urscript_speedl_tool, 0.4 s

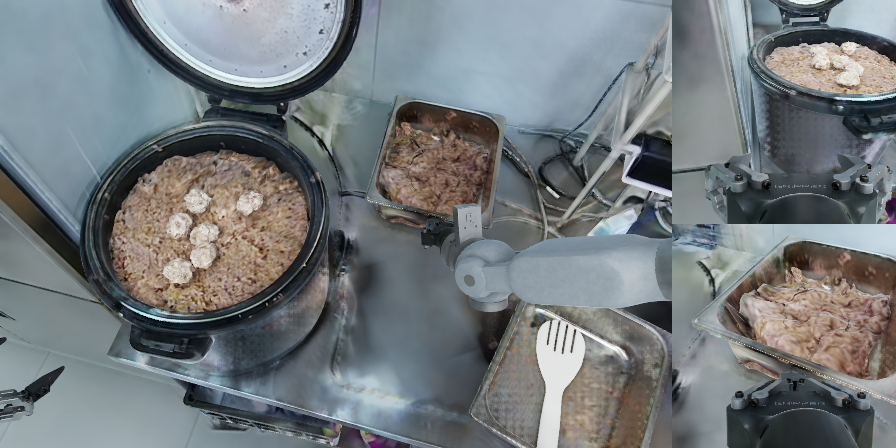R 196 885 538, -12 68 72, 99 1 15, 0. L -418 675 198, 33 58 74, 92 -2 -40, 102. Camera 951, 0 86 51, 100 0 0

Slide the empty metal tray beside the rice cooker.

speedl(in_tool([0.003, -0.030, -0.130, 0.02, -0.01, -0.03]), a=5) # right
rq_move(134) # right
speedl(in_tool([0.000, 0.000, 0.000, 0.00, 0.00, 0.00]), a=5) # left
rq_move(0) # left
